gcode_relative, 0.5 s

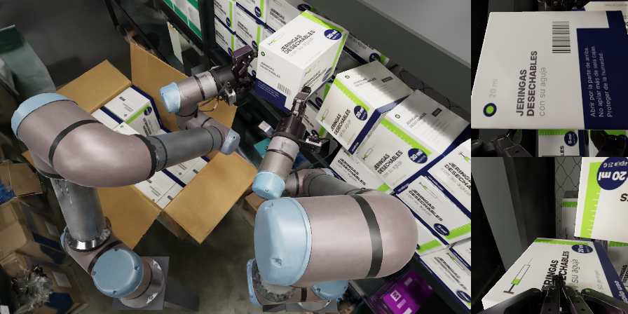R 449 -227 424, 91 -37 19, 15 -13 -98, 1. L 564 -113 423, 48 -88 2, 1 -2 -100, 88. Camera -114 -37 990, 52 1 -85, 1 -100 0

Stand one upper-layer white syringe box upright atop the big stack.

T1 G91 G1 X16.4 Y-13.9 Z-1.2 A-0.4 B-0.2 C-1.6 S0.0
T2 G91 G1 X19.3 Y-17.7 Z-0.1 A-0.4 B0.1 C-1.9 S87.6
